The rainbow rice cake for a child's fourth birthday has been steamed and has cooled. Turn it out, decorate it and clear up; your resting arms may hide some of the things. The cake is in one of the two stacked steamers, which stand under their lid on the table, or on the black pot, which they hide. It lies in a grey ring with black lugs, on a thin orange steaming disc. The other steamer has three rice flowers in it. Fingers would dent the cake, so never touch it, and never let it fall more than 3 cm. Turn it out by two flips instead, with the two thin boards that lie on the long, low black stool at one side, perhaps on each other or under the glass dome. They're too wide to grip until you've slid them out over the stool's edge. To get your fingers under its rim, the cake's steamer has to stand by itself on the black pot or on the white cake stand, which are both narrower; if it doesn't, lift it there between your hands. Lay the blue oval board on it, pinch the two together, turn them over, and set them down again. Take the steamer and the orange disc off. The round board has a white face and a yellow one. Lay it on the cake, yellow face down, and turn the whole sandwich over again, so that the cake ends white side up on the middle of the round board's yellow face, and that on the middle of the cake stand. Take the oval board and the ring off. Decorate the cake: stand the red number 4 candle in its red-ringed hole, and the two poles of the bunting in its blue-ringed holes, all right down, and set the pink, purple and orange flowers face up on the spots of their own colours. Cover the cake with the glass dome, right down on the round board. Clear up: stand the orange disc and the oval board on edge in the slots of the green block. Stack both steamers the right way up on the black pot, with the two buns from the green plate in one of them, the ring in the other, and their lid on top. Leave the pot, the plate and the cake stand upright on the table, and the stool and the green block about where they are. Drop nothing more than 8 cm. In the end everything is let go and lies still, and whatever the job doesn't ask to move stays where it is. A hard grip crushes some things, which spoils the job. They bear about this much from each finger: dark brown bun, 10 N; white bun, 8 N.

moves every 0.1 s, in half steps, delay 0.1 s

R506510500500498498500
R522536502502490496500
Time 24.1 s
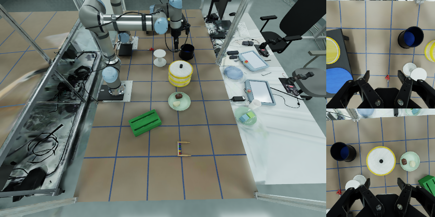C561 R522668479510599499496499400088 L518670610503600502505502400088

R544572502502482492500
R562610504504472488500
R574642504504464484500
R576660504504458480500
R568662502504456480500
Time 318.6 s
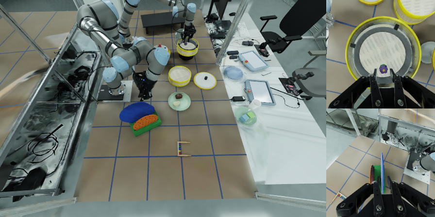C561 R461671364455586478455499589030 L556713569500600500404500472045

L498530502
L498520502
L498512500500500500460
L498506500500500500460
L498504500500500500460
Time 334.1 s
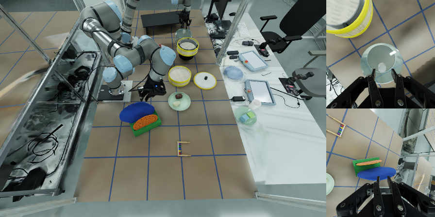C561 R467665357455587479419450470030 L555708626500600500412500548054

R568570456518484482500
R594598437526478472500
R620624417530470464500
R639646399534462456500
R657664381534454448500
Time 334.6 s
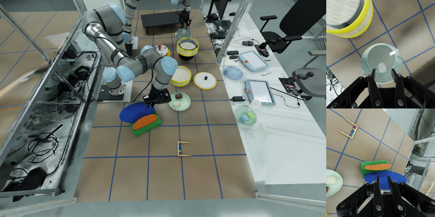C561 R478677350466593485417463458030 L555708626500600500412500548054

R623630405526462456500
R631636393522456450500
R635642383518450444500
R647656365514442436500
R617624389508452448500
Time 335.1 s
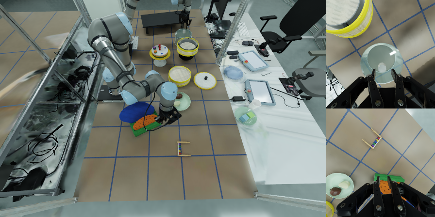C561 R499699334494600494424492436030 L555708626500600500412500548054

R617626381502446444500
R613626375496442440500
R613630365488434432500
R605630361482430428500
R591622367474430428500
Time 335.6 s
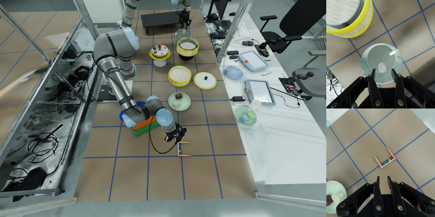C561 R517719315527596498447513416030 L555708626500600500412500548054

R575610380468434430500
R557596394464440436500
R541580412462446442500
R528564430464454450500
R516550446470464460500
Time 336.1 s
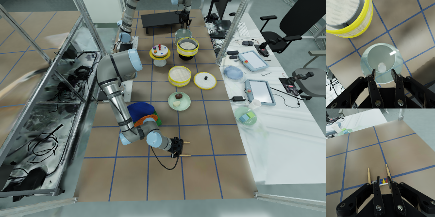C561 R528735298559581499483511402030 L555708626500600500412500548054

R510536464476474472500
R504522476484484482500
R502514486490490490500
R500508492496496494500
R500504496
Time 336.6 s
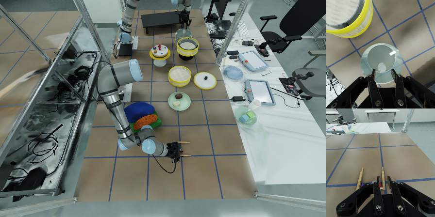C561 R530740292570571499497501400030 L555708626500600500412500548054

hold
hold
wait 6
R508510500
R514518500
R520528502
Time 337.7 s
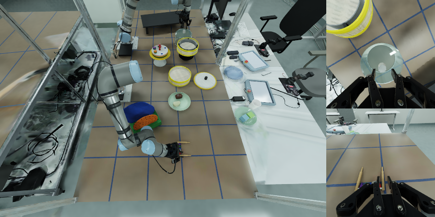C561 R530741292571571499498501400030 L555708626500600500412500548054

R526534504
R526536504
R520532502
R514528502
R508520502
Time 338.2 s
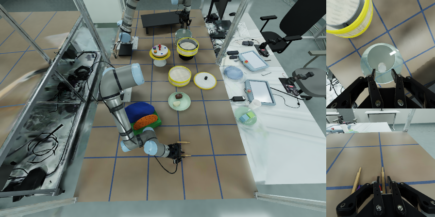C561 R533745292571570499498501400030 L555708626500600500412500548054

R504512502
R504506502500498500471
R502502502500498500471
R502502500500500500471
hold
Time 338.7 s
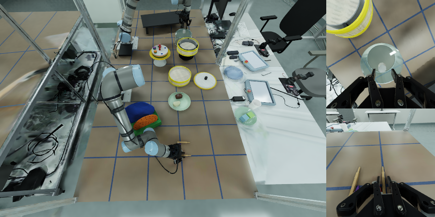C561 R534747292571570499498500400022 L555708626500600500412500548054

R502500502500500500486
R502500502500500500492
R500500502500500500492
R500500502500500502492
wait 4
R500460502
R500420502
R496386524
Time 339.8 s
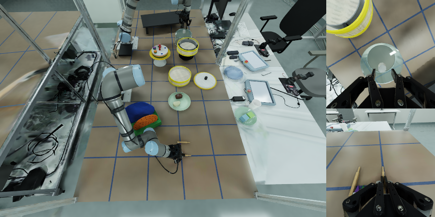C561 R534747292570571499498501400008 L555708626500600500412500548054

R492364548
R488356570
R487356586
R487356594
R485356598
